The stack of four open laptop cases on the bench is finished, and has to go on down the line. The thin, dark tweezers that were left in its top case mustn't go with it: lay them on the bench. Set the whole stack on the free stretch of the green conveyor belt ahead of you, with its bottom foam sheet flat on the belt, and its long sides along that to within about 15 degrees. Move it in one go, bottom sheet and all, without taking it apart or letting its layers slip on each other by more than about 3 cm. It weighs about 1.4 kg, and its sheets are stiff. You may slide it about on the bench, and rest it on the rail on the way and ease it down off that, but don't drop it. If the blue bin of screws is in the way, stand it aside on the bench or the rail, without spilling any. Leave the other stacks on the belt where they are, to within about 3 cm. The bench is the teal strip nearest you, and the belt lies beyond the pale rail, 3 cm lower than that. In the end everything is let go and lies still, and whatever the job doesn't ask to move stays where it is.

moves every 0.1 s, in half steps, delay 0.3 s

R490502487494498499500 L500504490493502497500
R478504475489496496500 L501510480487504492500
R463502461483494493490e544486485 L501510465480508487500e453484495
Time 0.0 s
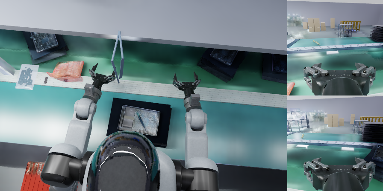C571 R560769381493527596600501507103e565761220 L454770390525528593597499475102e417760232

R453506449477492494490e555484487 L501514455475510484500e439478496
R464498465485492494492 L495508470485508492500
R462498466485492494490 L501510469482508491500
R458506452479492493492 L504516459475510486500
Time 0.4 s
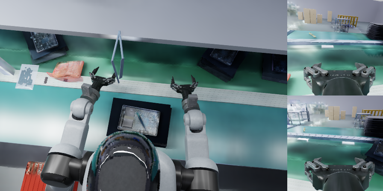C571 R555771375492538592600499509098e570759219 L455773384531537588595487471102e413758231

R466498465487490492494 L498508472484506490500e446476503
R464502463484488488492 L497510470483506493500e405454511
R454508453476490492493e632416590 L505518457476510488500
R468496467488490490495 L499514470483508493500
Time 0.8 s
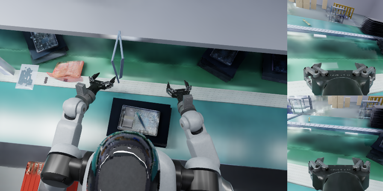C571 R548772367489550586599498513087e591752222 L455775377540546579591475468102e405755231

R466496467489490492491 L499516468482508491500e430448515
R454506453479492493492e559444590 L501522457475510486500e414432522
R467496469487492494494e545452576 L493520471481506493500
R467496469487490494491 L495520470481506493500
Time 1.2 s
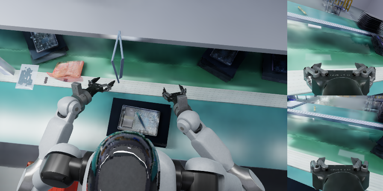C571 R541773359488561578598495519079e612739235 L456777371549552570587463467102e388746234

R460506454477492494493 L501518457475510486500e441440524
R467496471487492494495e516470572 L495516470483506493500e445440523
R467494473489492494492e505476570 L495522470481506493500
R460506454478492491492 L505522455473510486500
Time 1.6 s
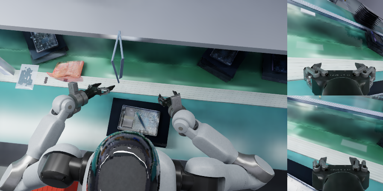C571 R534775350487573567597495524069e619732249 L457780363558557558581450469102e376736237

R463498470487492496494 L496518472482506491500e458442527
R461496472487492496491e487492561 L495520470482506491500e464446528
R458506452479492493493e476494577 L501522453473510486500
R465498473487492496495 L495520468480508491500
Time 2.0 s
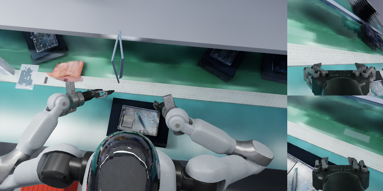C571 R527776342487581557595494530061e619728264 L457782356566560546574439473102e367725242

R465500471485492496491 L496518472482506491500e475452536
R459506456479492493492e482438612 L501518457475508486500e470436551
R465500471487494496495e490426601 L493518471481506493500
R476500477489492492491 L494520473480506491500
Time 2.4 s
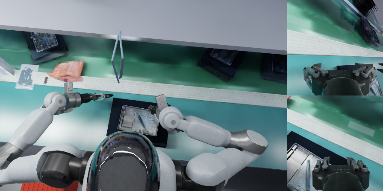C571 R520777334487588545593495535052e615727276 L458785349573559533567429478102e362716248

R463508457480492491492 L502516463477510485500e487456555
R468502475487492494494e468440580 L493520471483506493500e490458548
R477500483489494496492 L490516477485504494500
R478504475487496496493 L500512474484506490500
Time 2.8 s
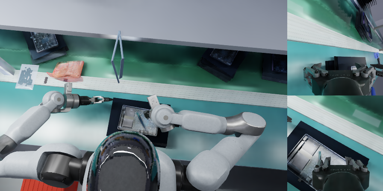C571 R512778325489594532592497540043e612717293 L459787341581556519559420486102e358707256

R474502478489494496495e467466548 L497514480485506492500e499476543
R481502483491496495500e473454545 L495512485487504496500
R486500490495498497500 L494510487491502497500
R488502490496498499500 L496508488493502497500
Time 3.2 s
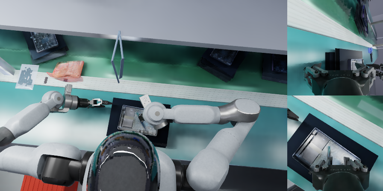C571 R507779319491597521590499544034e605710305 L459790336585552509553415493102e356701264

R490502489494498499500e482458527 L496506490493502497500
R491502491495498497500e481444533 L497504492493502497500
R493500497497496496500 L496506490493502497500
R490502489496496499500 L496506490493502497500
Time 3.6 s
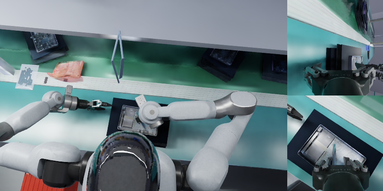C571 R504779315492598516589500545033e601704311 L458791333587550504550413497102e356698270

R493500493e483456521 L497504494
R497500496e487456518
R505498505
hold
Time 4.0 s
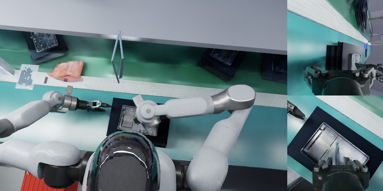C571 R502780313493599513588500547033e598698315 L458792331588548501548412500102e357697273

hold
hold
R500506498498502500500
R500512498
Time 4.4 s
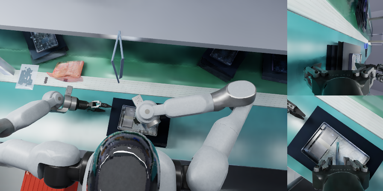C571 R502780314493599513588500547033e597693317 L458792331588548500548412500102e357697274

R502516498500504498500e488470512
R501516496e484460517
R504512501
R504514501500502500500
R500516500e491482508
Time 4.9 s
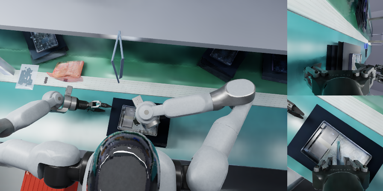C571 R502782313493599512589500545033e596691318 L458792331588548500548412500102e357697274

R502516498e487478510
R504514501
R502514502
R500510500
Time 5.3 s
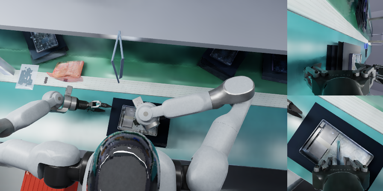C571 R502785312493599512590500544033e594688319 L458792331588548500548412500102e357697274

R500508500e489486508
R498506500e487482508
R500500500
hold
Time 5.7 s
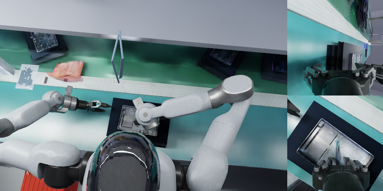C571 R502787313494599513590500544033e593686320 L458792331588548500548412500102e357697274

hold
hold
R500502500500500500467
R500502500500500500467
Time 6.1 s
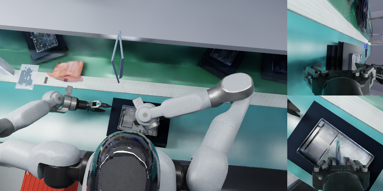C571 R502787313494599513590500545033e592684321 L458792331588548500548412500102e357697274

R500500500500500500478
R500500500500500500490
R500500500500500500490
R500500500500500500490
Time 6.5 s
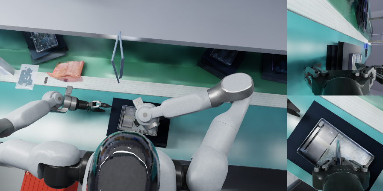C571 R502787313494599513590500544011e592684321 L458792331588548500548412500102e357697274

R500488500
R500476502
R507456503
R514444502
R511462502
R503486504
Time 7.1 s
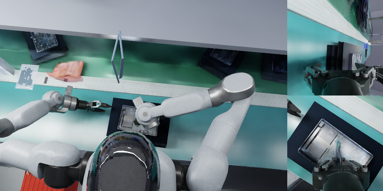C571 R502785312494599512590500544011e593683321 L458792331588548500548412500102e357697274

hold
hold
hold
R522500497500506500490
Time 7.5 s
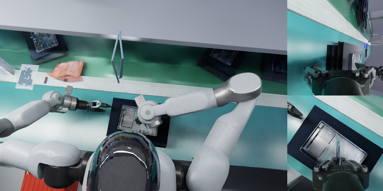C571 R504778313494599513590500544011e596678318 L458792331588548500548412500102e357697274

R541500493500512500490
R561502488500518500490
R571502487500522500490
R571502487500522498490
R569500487500520498490e558486444
R571500487500520500490
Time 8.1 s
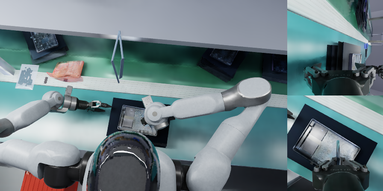C571 R513778311495599514594500535011e604678313 L458792331588548500548412500102e357697274

R569502487500522500490
R568502485500522500490
R570502485500522500490
R567502485498522500490
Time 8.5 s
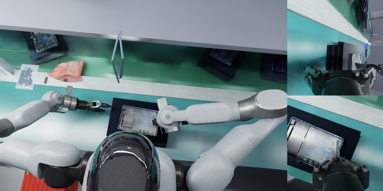C571 R526778310497599514597500523011e615676302 L458792331588548500548412500102e357697274

R567504485498522500490
R569506487500522500490
R565508486500520500490
R561518486500518502490
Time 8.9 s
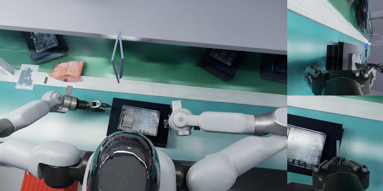C571 R541779307500599514600499505011e628676283 L458792331588548500548412500102e357697274

R563526486500516502490
R558528483498516500490
R554536483498516500490
R556544485498514500490
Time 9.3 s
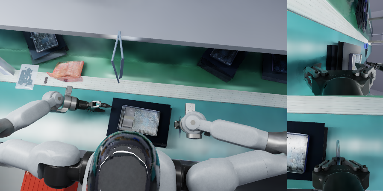C571 R555781305501599516600500492011e635677264 L458792331588548500548412500102e357697274

R556546481496514499490
R550548484498512498490
R541546487498510500490
R534542486498510500490
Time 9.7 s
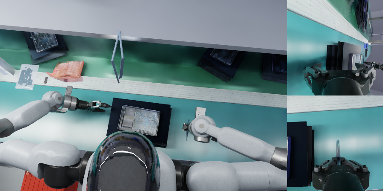C571 R566788303503599515598500482011e637679250 L458792331588548500548412500102e357697274

R527532492500508500490
R515530492
R505528495
R501524496
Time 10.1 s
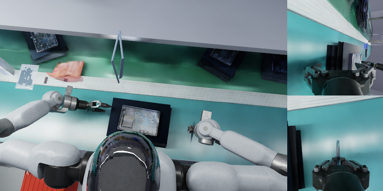C571 R573796301504599515597500476011e637680245 L458792331588548500548412500102e357697274

R500520498
R500518498
R500514498
R500514498
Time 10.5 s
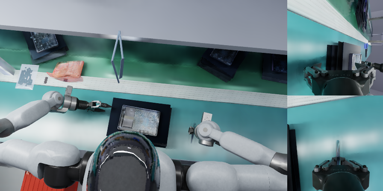C571 R575801301504599515597500474011e637680246 L458792331588548500548412500102e357697274

R500514498
R500514498
R500508498498498500514
R500504498498498500513
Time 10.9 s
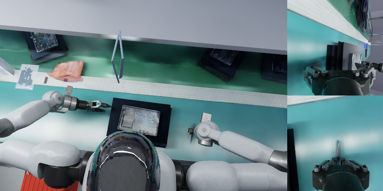C571 R575804301504599514597500474011e637681248 L458792331588548500548412500102e357697274

R500502500500500500511
hold
hold
hold
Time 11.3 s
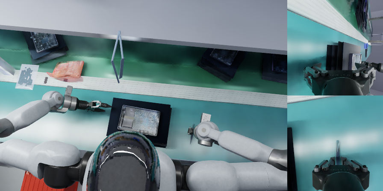C571 R575805301504599514597500475021e637681250 L458792331588548500548412500102e357697274

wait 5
R496490501497500509506
R494478501496500515506
R496460511496500523516
R489450510493500533513
R487454522497502535520
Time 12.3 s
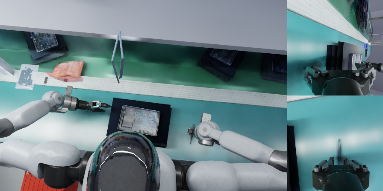C571 R573804300500599512597503476025e637681247 L458792331588548500548412500102e357697274

R482466527501502532514
R470480529505502534518 Le500490510
R462490530510502535512 Le500490512
R458500527509502533517
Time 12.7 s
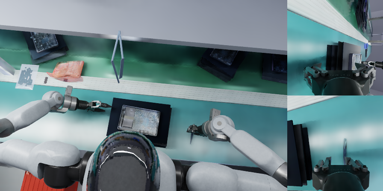C571 R570797300479597507594522476042e636680233 L458792331588548500548412500102e357697274

R455504523507502533512
R453504524508500535517
R455506523507500533512
R457506523507500533517
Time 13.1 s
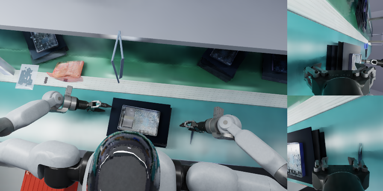C571 R561793307454588513585548478062e636680232 L458792331588548501548412500102e357695275

R455506523507500533512
R455508525507500533517
R453508524507500533512 Le502490512
R477510510505500517508e496524537 Le502488512
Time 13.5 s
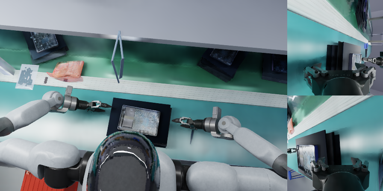C571 R548792313430569520567573483083e637680243 L458792331588548500548412500102e357695275

R490512504501500508507e496520515 L515504490
R487502510502502510505 L530508483
R485500510502500510500 L537506480500498498500
R491500508501500506500 L526504484
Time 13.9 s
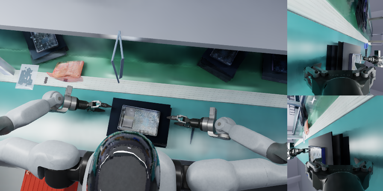C571 R541793317419554523552584487098e636684255 L458792331588548501548412500102e357694276

R491506508 L518508487
R486508504 L517510493
R484508503 L519510493
R486508504 L515510494
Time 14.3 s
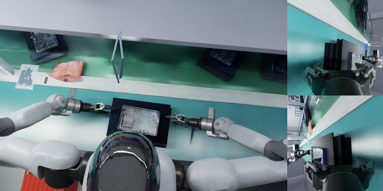C571 R539794318416549523547587487101e636686258 L463794329588548502548412501102e357695277

R490504504 L512506496
R498506502 L505508495e503494518
R502510502 L500514498e505494519
R502512502 L498514498
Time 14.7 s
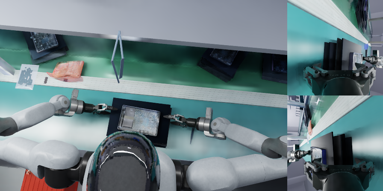C571 R536795319416549523547587487101e635688261 L466795328588548502547412501102e358697278

R504510501 L496510501
R506510499 L495510497
R506510499 L495510497
R506510499 L495510497
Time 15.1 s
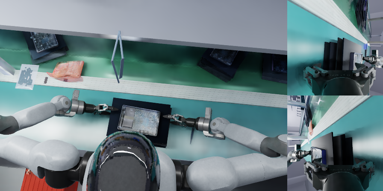C571 R535796319415548524546588488101e635688262 L467796328589546502546411501102e358697280

R506510499 L495510497
R506510499 L495510497
R508510499 L495510497
R508510499 L495510497
R503504495 L499504496
R501496492 L504500497
R497498494 L509502494
R492500499 L512502496
R490500502 L514502496
R490498500 L511502494
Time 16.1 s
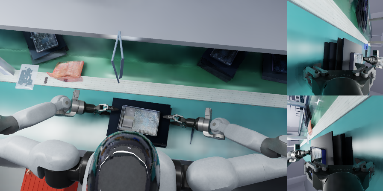C571 R535796318416549524547587488101e635688262 L467796328588547502547412501102e358697280

R484490501501498504500 L517494491500502498500
R478482500501498506500 L524486488497504494500
R482484501503498506500 L522486488497504494500e505494517
R484484501 L520486489499504494500e505494515
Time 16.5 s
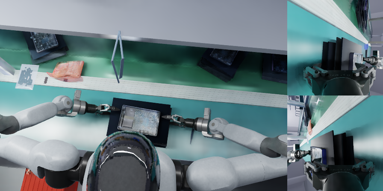C571 R534796318416549523547587487101e635688262 L469796328588547502547412501102e359697280

R484484501 L520486489499502494500
R484484501 L520486489
R484486501 L520486489497502494500
R484486501 L520488489497504494500
